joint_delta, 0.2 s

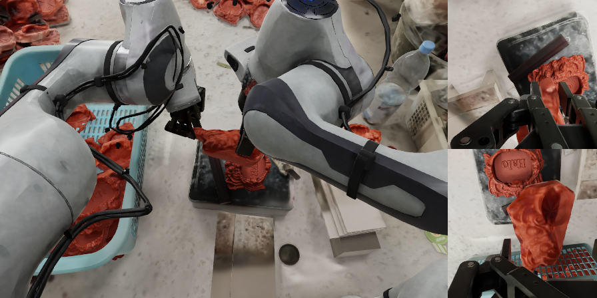R joints 29 -24 -5 -131 4 117 -45, 421 -100 368, 11 15 -98, -91 41 -4, 88. L joints -19 6 -9 -106 -9 109 104, 493 -1 309, -11 -12 -99, 76 -65 -1, 25. Camera 84 26 954, 47 -11 -88, -24 -97 0

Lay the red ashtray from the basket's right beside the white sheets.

R514533491524528502476501 L500492501499508501492475
